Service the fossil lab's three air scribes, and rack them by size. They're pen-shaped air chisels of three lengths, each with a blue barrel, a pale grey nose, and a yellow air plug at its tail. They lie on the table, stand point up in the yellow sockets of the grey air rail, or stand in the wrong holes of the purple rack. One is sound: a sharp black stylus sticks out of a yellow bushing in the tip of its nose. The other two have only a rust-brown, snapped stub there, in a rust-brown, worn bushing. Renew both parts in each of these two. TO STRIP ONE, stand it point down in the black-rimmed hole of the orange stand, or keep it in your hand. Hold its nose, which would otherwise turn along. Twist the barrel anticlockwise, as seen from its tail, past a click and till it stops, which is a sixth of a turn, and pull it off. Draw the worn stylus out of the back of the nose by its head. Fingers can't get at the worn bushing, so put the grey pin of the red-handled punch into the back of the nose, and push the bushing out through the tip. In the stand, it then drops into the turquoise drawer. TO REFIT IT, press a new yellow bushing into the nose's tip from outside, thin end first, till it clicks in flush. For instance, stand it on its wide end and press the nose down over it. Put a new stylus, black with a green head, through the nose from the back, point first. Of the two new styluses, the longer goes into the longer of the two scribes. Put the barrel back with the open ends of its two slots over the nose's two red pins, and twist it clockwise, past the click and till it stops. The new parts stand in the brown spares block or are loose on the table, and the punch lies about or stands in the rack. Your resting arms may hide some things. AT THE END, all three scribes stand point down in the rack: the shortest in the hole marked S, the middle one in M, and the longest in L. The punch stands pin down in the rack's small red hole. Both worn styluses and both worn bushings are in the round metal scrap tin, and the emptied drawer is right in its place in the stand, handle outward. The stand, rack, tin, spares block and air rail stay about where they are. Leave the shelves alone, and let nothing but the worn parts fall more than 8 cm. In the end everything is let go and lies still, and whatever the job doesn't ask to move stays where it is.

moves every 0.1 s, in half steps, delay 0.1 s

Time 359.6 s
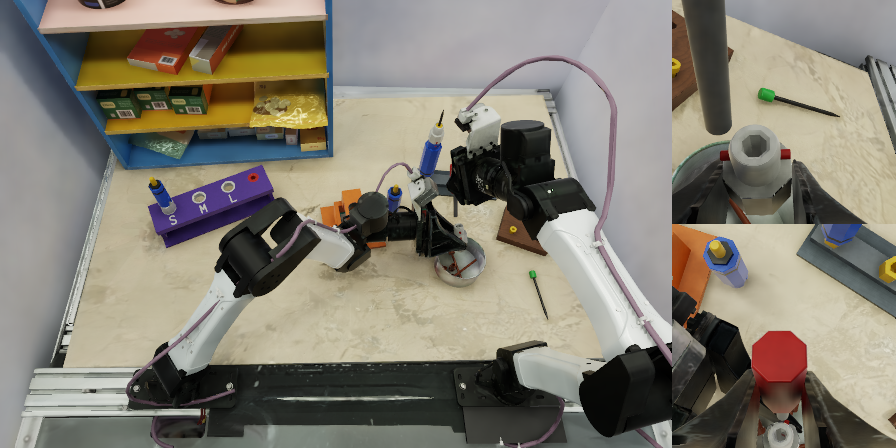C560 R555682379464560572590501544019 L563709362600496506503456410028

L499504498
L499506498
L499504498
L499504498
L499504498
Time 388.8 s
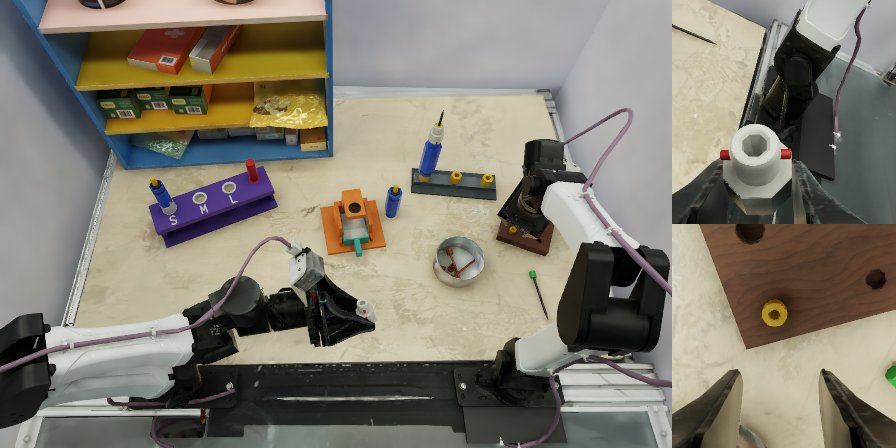C560 R596720376531588535577499436036 L514681313599498516514455412028

R511522525507496499500
R509520524507496499500
R506516516506494501500
R503520510503494500500
R501522507503494500500
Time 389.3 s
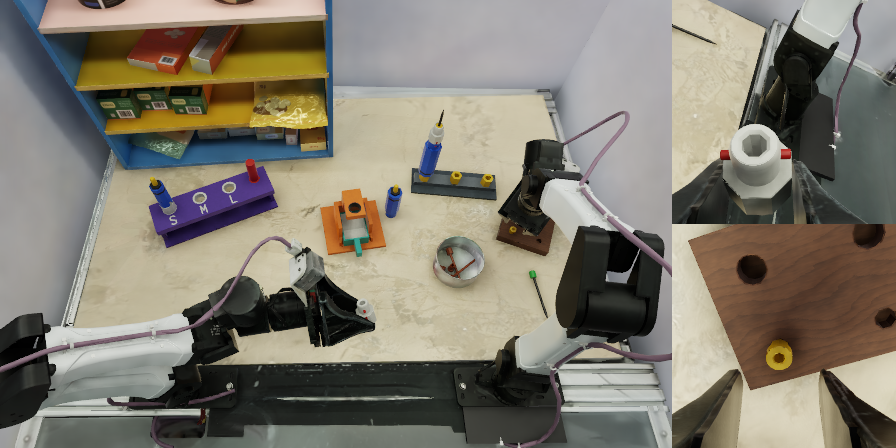C560 R598723380532587537575500434036 L514681313599498516514455412028

R501526507501494502500
R501530504500494500500
R500530500498494501500
R497524497498492501500
R498520494498492501500
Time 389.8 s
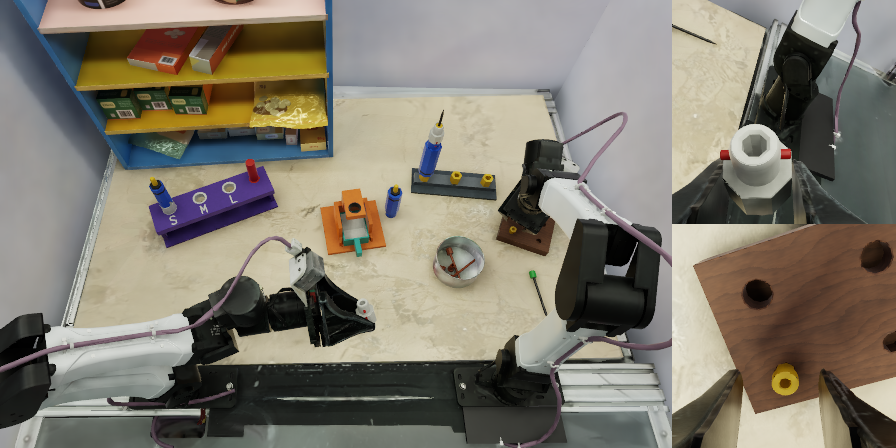C560 R599725382532587538575500434036 L514681313599498516514455412028

R495518491498492501500
R495518491498494501500
R495518488497494503500
R494518490497494503500
R494516490497494503500
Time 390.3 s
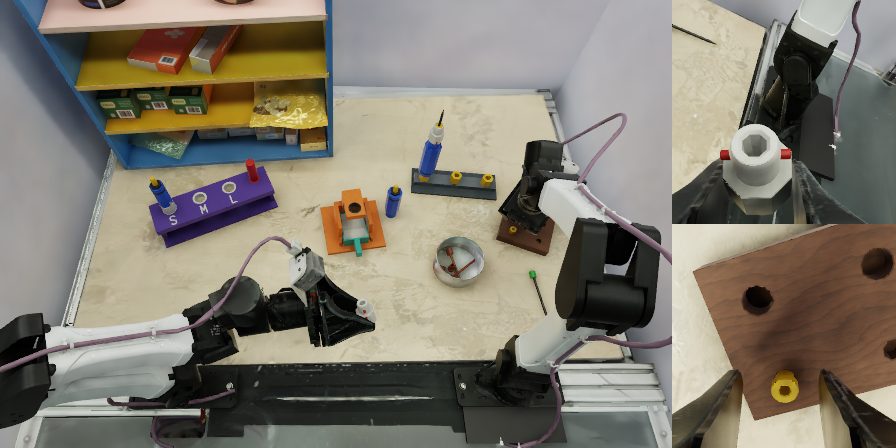C560 R599726382532587538576500435036 L514681313599498516514455412028

R495508494
R497502500
hold
hold
hold
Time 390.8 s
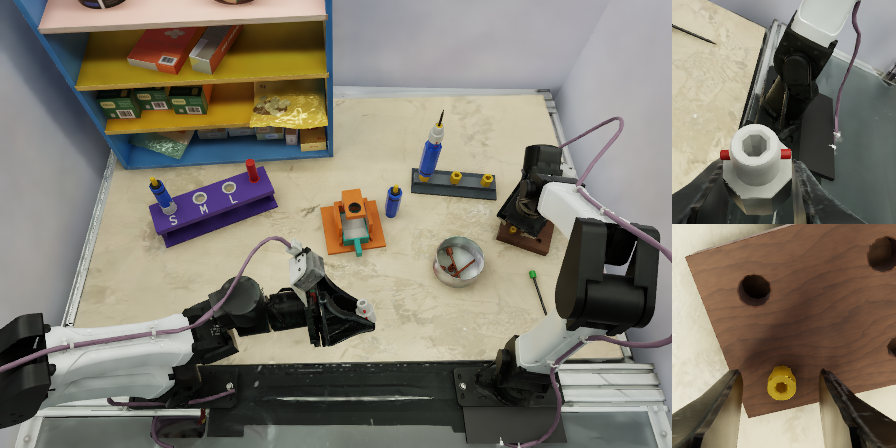C560 R599727381531587538577500437036 L514681313599498516514455412028

R500498500500500500464
R500498500500500500464
R500500500500500500476
R500498500500500500488
R500500500500500500488
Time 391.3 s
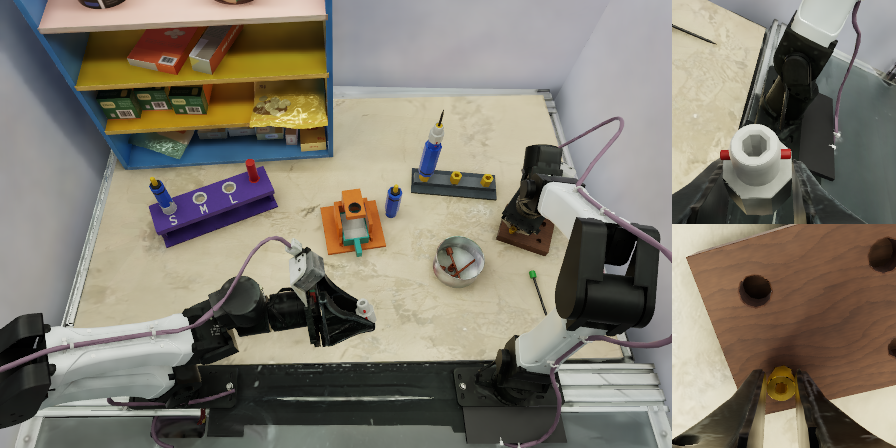C560 R599727381530587538578501437013 L514681313599498516514455412028

R500500500500500500488
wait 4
R500494500
R500486500
R500482500
R500476500
R501470502
R501464502
R501450502 L490502506490498503490
R500436503 L479504512477496506490
R495428504505492496490 L467508517465494511490
R493426504508484494490 L461506519455494512490
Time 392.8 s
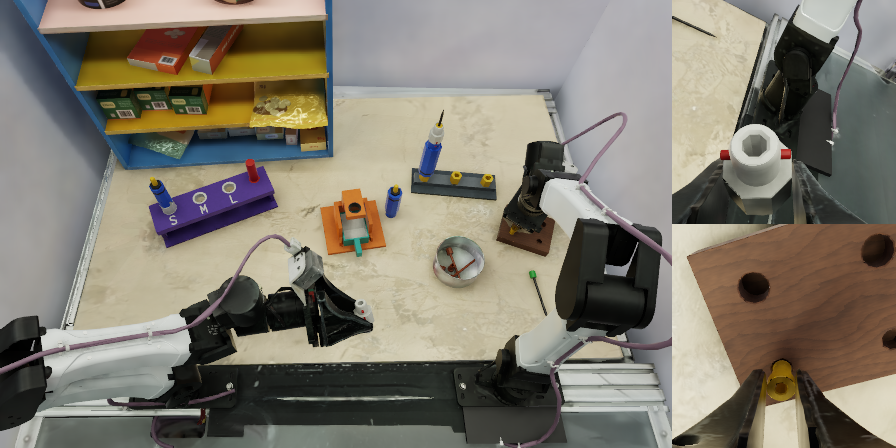C560 R599725381530588536578500437013 L512682313598500518516451414028

R482436500511470488490 L459512513448496515490
R472444495514460486490 L458520509443498516490
R450452487517452483490 L458528506440498519490
R431464474517446483490 L459530503439500520490
R420470470517448483490 L460528499440500519490
